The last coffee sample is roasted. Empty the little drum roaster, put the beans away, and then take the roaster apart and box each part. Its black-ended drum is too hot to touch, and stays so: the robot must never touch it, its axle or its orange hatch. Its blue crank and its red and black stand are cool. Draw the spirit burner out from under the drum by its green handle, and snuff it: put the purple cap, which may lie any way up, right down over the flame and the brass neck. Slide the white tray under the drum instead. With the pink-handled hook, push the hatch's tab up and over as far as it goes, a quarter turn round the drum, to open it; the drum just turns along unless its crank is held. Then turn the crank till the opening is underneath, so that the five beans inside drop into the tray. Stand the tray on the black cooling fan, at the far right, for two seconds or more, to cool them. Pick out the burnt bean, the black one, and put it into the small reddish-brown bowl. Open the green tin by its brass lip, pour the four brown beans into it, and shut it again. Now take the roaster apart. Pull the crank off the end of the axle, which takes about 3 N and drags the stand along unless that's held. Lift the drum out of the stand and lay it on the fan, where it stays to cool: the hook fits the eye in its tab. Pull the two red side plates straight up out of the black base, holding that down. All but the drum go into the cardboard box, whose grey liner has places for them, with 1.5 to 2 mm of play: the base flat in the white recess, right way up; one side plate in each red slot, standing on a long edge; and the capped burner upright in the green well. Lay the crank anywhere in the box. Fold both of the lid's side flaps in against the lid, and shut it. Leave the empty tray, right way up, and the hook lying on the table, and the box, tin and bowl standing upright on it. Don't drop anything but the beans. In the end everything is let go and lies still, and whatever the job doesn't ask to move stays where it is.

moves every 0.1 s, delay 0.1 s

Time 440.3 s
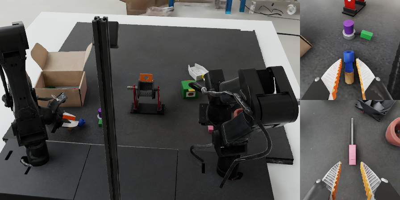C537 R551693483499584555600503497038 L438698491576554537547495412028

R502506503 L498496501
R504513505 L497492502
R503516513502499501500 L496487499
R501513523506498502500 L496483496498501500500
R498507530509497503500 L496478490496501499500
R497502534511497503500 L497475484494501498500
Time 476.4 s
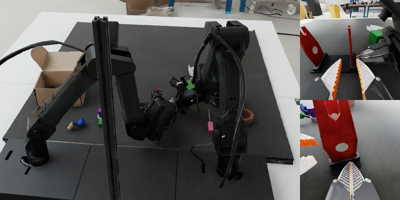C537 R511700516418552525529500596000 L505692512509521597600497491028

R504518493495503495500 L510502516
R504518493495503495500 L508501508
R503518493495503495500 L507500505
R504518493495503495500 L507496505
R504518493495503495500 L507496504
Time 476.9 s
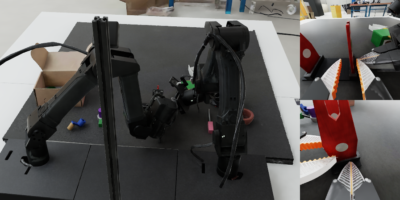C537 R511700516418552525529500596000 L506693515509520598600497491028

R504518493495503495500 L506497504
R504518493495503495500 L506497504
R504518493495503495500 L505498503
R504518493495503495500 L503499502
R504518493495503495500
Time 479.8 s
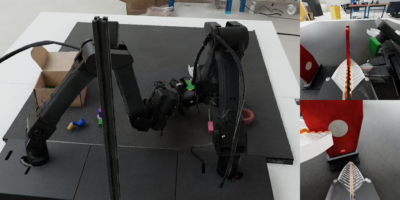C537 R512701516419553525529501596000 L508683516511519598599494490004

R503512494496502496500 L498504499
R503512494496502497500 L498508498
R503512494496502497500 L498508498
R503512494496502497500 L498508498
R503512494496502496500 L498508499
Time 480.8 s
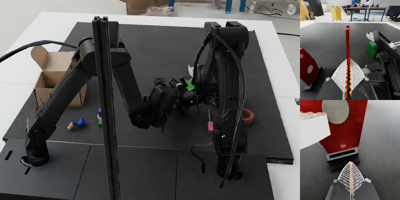C537 R512701516419553525529501596000 L508683516510519598599494491004

R503512494496502497500 L499503500
R503512494496502497500
R503512494496502496500
R503512494496502496500
R503512494496502497500 L500492490
R503512494496502497500 L499485481500499499497
R503512494496502497500 L495478475500499500497
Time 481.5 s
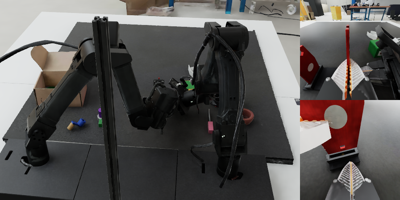C537 R512701516419553525529501596000 L506685515509520598600495492004

R503512494496502497500 L493468473499498500497
R503512494496502496500 L484461487495496498497
R503512494496502496500 L475460501491494497497
R503512494496502497500 L465459511486492496497
R503512494496502497500 L458458517482491496497
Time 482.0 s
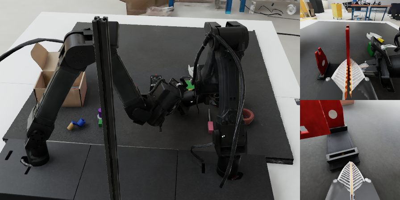C537 R512701516419553525529501596000 L502673509507524597599490495004

R505495498500501499500 L449459520477490495497
R508478502505500502500 L444457520473489493497
R509466505507499503500 L438461518469486488497
R509453508509499504500 L433467516467483484497
R506448506507498503500 L431478513465480480497
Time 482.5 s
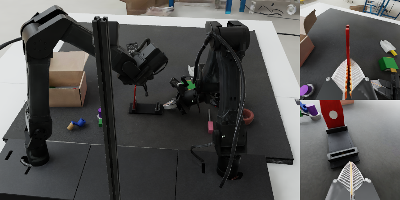C537 R513698516419553526530500595000 L481657521494549587595477519004

R503450502503498502500 L432486510464478477497
R479456510503502499500 L435500508462476476497
R457461518504506497500 L440509506461474476497
R443481517503505496500 L444511504463473473497
R442495518503505496500 L450513503465472472497
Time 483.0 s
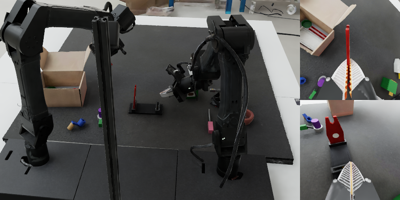C537 R502687517420556524527498596000 L453656533487580559570465562004

R464510509500505497500 L454517500466471470497
R480525497494504496500 L458516499468470469497
R493517496495503498500 L462517499470469468497
R498504501499503500500 L465517500472467468497
R499496505502503501500 L470517500475469469497
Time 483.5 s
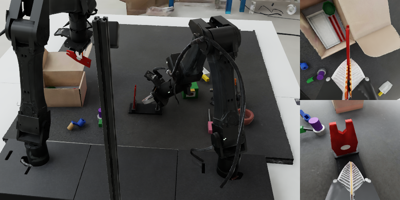C537 R493695515424562520527502596000 L430666540498597526523475594004

R499494505502502501500 L474515501478470471497
R499494505502502502500 L483524500485480479497
R498494505503502502500 L491533500491488486497
R498494505503502502500 L500525497496496492497
R499495504503501501500 L504515498501500495497
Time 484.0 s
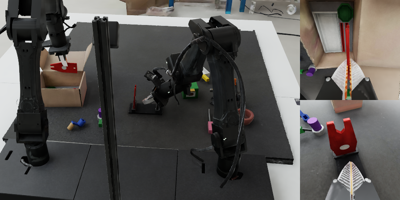C537 R492694516424561521529502596000 L419679542511599511493489599004

R499496502 L506502500502501496497
R500497500 L506496500502501496497
R500498499 L506492499502501496497
R500498499 L506492497501501496497
R500498499 L506492495500501496497
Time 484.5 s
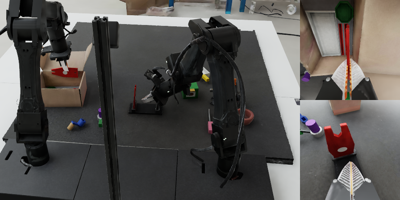C537 R492694517424561523529501596000 L419682543511598514493487599004

R500498499 L506491496500501496497
R500498500 L505492496500501497497
R500497500 L503492496
R500497501 L501492496
R500497501 L500493496
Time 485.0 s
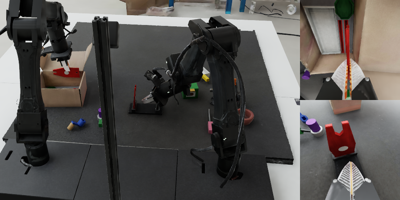C537 R492694516424561522529501596000 L420681543514598514492487599004

R500497501 L500496496
R500497501 L499499497
L499501498
hold
hold
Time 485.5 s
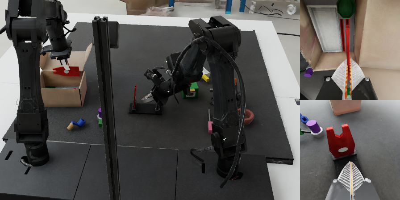C537 R492694516424560523529501596000 L420680542514598513493488599004

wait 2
L498507507503500500497
L496514513505500499497
L495522514505500499497
L494528515506500499497
L494531514505500500497
L496533514505500500497
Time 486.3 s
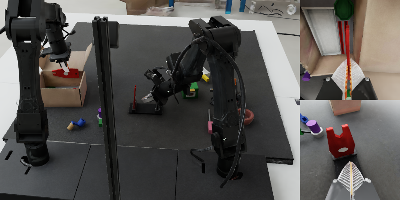C537 R492694516424560523529501596000 L419684543515598516493485599004

L497532508502499500497
L498532501498498499497
L498528500497498499497
L498523502
L498519504
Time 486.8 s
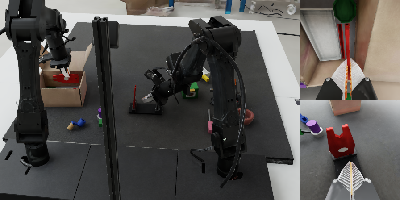C537 R492694516424560523529501596000 L419689542515598516494485599004

L498518504
L498518504
L498516503
L499510502
L500503502
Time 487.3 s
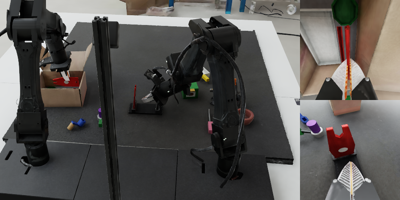C537 R492694516424560523529501596000 L418693543515598515493486599004

L501499502
hold
hold
hold
L500502498
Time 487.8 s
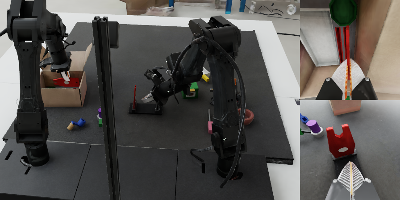C537 R492694516424561523529501596000 L419693543515598516492485599004

L501505497498500500497
L501508496
L501510497497500500497
L509510497497501500497
L516510497497501500497
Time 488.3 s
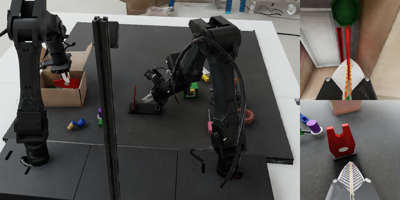C537 R492694516424561523529501596000 L419696542515598514491487599004

L514507499
L510505499
L507505499
L504503499
L504503499
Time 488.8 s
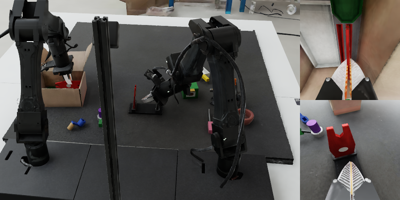C537 R492694516424561523529501596000 L420697542516598513491488599004

L504503499
L504503499
L504503499
L504503499
L503502499
L502500499
L500498499
L500497499
L500498499
L500498499
L500498499
L500498499
L500498499
L500498499
L500498499
L500498499
L499498499
L500498499
L500498499
L500498499
L500498499
L500498499
L500498499500500500514
L500498499500500500507
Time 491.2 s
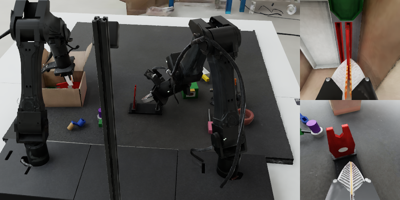C537 R492694516424561523529501596000 L421698542516598512492489599005

hold
L499498503
L498498504
L498498504
L498498504
L498498504
L498498504
L499498504
L499498504
L500498504
L500498504
L500498503
